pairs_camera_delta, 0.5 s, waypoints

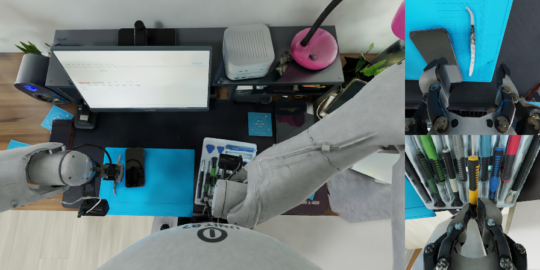R 78 199 680, 2 24 97, 99 15 -6, 10. L -305 124 704, 5 23 97, -100 0 5, 71. Camera 757, -2 -23 -97

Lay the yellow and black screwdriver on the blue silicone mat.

R: position x=-146 y=-36 z=+2 rotation rx=-1.7 ry=-2.1 rz=-6.7 grip=-10 | L: position x=+0 y=+0 z=+0 rotation rx=-0.1 ry=+0.0 rz=+0.0 grip=+9
